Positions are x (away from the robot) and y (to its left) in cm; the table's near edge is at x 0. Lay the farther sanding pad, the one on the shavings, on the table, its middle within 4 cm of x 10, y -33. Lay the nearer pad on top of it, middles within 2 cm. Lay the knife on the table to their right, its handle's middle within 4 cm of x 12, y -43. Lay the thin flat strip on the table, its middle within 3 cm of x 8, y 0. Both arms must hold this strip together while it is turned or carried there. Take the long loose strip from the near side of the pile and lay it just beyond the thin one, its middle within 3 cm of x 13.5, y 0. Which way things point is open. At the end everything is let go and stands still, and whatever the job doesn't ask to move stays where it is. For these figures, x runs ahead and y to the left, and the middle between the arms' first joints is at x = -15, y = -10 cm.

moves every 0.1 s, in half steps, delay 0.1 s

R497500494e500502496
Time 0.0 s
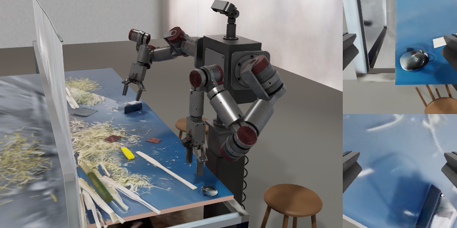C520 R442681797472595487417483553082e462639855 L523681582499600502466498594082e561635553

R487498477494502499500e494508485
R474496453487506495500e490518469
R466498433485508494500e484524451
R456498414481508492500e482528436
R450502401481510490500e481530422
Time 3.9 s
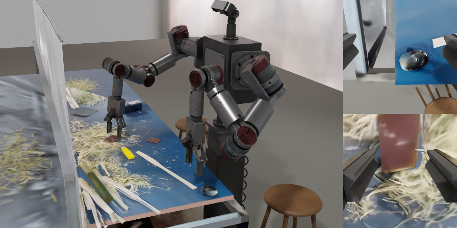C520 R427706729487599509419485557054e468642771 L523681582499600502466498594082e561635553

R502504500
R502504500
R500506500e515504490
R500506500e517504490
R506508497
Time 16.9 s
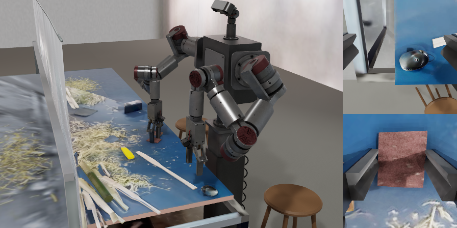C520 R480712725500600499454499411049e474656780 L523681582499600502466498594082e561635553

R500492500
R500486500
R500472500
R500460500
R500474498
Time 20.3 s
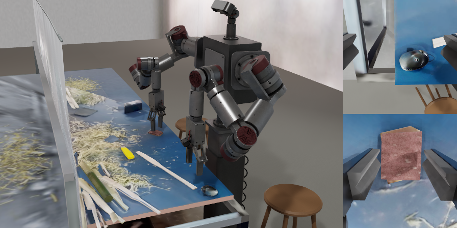C520 R482706748500600499442499418048e462654796 L523681582499600502466498594082e561635553

hold
hold
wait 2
R498498486496502498500e502500498
R489494443488512497500e505500487
R477488392479524496500e511498471
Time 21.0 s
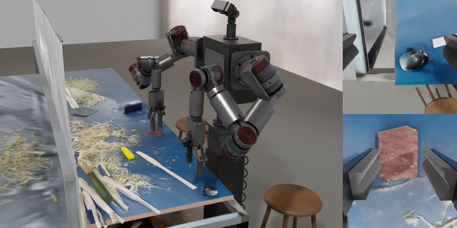C520 R481704745500600497440497420047e462653794 L523681582499600502466498594082e561635553

R463480355473532495500e517496456
R445474337469536495500e522494449
R431476337469538495500e528494444
R420482350473538497500e530492444
R419492372480536498500e532488444
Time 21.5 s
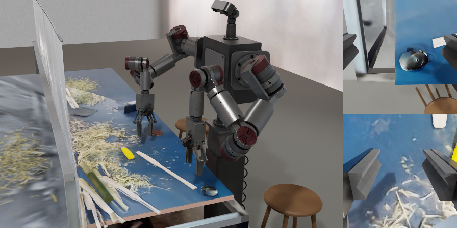C520 R466699707498596472418482446047e467652783 L523681582499600502466498594082e561635553

R424504400486530502500e530488450
R439512428492524503500e527490459
R458516452496516502500e523492469
R479510474498508502500e514496482
R495504491e505498493
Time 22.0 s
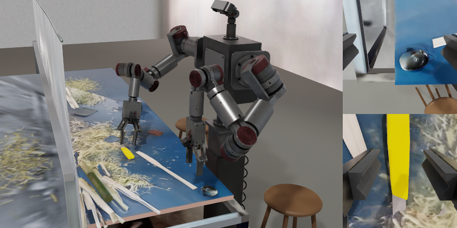C520 R449701686489593464408477468047e474649772 L523681582499600502466498594082e561635553

hold
hold
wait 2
R504504496
R507510493500502498500
R506520497
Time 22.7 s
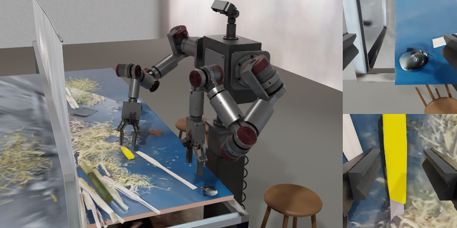C520 R449702685489593464408477469047e474649771 L523681582499600502466498594082e561635553

R502526500
R500530502
R500520502e518514500
R500510502e518510498
R504510500
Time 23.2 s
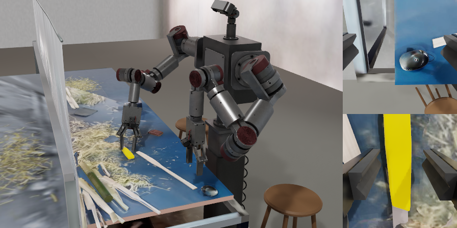C520 R449707685489593464408477469047e477651772 L523681582499600502466498594082e561635553

R502506500500500500470
R500502500500500500470
R500500500500500500481
hold
hold
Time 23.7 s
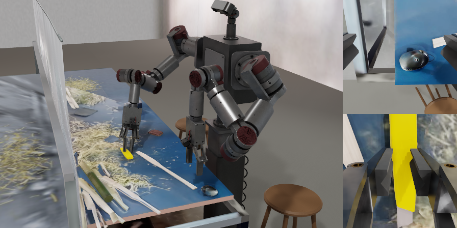C520 R449708684489592463408477470019e478652771 L523681582499600502466498594082e561635553

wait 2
R500488500
R500476500
R500446500
R500418500
R498446496
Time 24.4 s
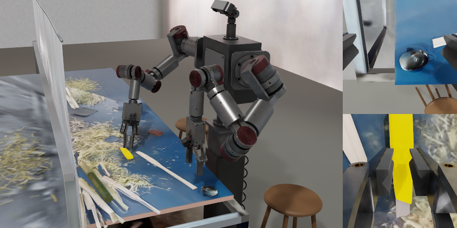C520 R450701685489593464407478470018e477650770 L523681582499600502466498594082e561635553

R498484496
hold
hold
R500506500502500498529
R498512500502498496529
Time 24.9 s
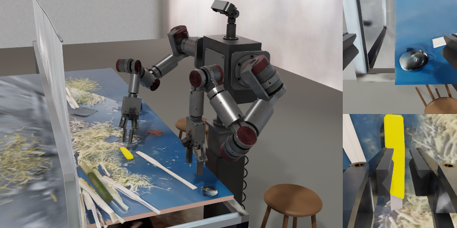C520 R449695684489592463408477470018e475647768 L523681582499600502466498594082e561635553

R498512500502498496519
R500512500501500494500
R498510500
R498510500502500496500
R498508502e509496491
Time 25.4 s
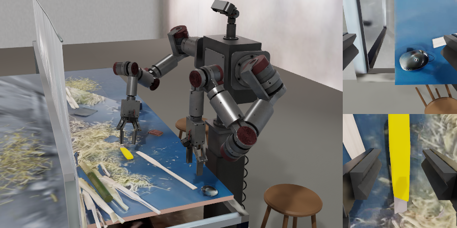C520 R450700685494594465407482468045e475646768 L523681582499600502466498594082e561635553

R498504500502498498500e511498491
R504508500
R502506500502500496500
R500506500
R498504498
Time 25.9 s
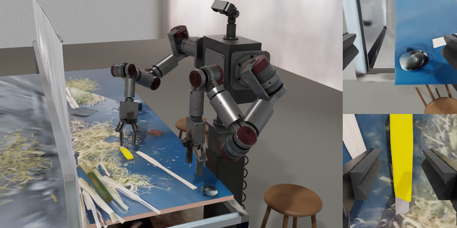C520 R449702685497594467407485468045e476645767 L523681582499600502466498594082e561635553

R498504500
R498504500502500498500
R500504500
R500502498500500498500
R500504500
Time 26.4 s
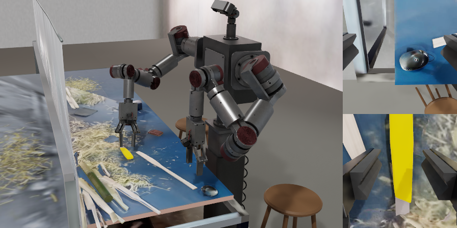C520 R449703685498595468406487468046e475645766 L523681582499600502466498594082e561635553

R498504500500498498500
R498504500e509496491
R498504500502500498500e509496491
R504506500
R500504500
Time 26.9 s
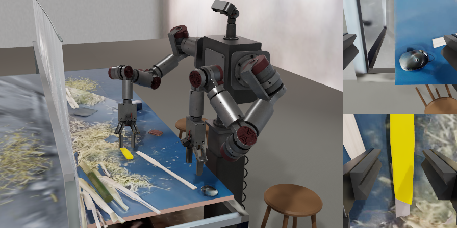C520 R449704685500595468406489467046e476644765 L523681582499600502466498594082e561635553

R500502500500500498500
hold
hold
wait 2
R498500498
R498502498
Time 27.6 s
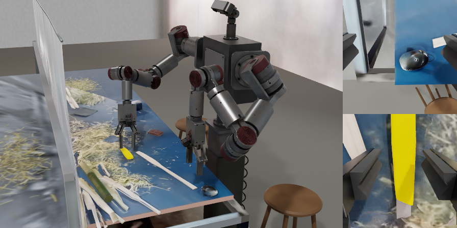C520 R449704685501595468406490467046e476644765 L523681582499600502466498594082e561635553

R498504498
R498504496
R498502496
R496502498
R498502498
